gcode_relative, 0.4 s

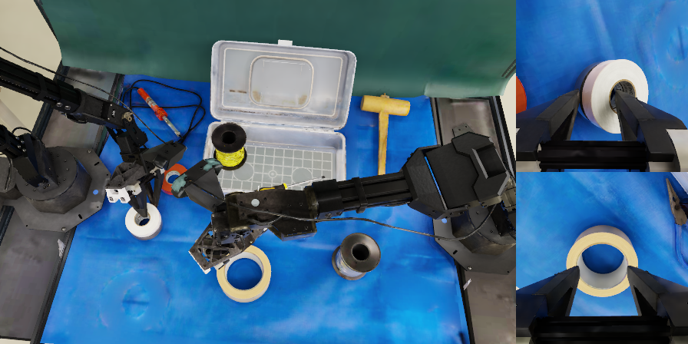R -120 64 144, 9 9 -99, 71 -70 0, 45. L -31 261 40, -58 -25 -77, -81 30 51, 29. Camera -320 13 849, 44 2 -90, 9 -100 2

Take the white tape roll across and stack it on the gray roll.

T1 G91 G1 X0.0 Y0.0 Z0.0 A0.0 B0.0 C0.0 S45.5
T2 G91 G1 X0.0 Y0.0 Z0.0 A0.0 B0.0 C0.0 S12.4
